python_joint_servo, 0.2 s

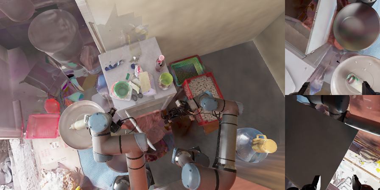R joints 60 -99 99 -25 -42 -99, 347 -41 612, -14 95 -29, -53 17 83, 58. L joints 79 -98 66 -68 -87 -47, 440 287 740, 18 3 -98, -59 80 -8, 88. Camera 266 142 1705, 25 -9 -96, -31 -95 0
right.servo_j([1.049, -1.726, 1.722, -0.442, -0.731, -1.735])
right.gripper.move(0.058)
left.servo_j([1.377, -1.708, 1.157, -1.183, -1.515, -0.822])
left.gripper.move(0.088)

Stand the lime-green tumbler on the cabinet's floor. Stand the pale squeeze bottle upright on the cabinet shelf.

right.servo_j([1.021, -1.724, 1.672, -0.429, -0.739, -1.778])
right.gripper.move(0.064)
left.servo_j([1.429, -1.698, 1.198, -1.221, -1.538, -0.835])
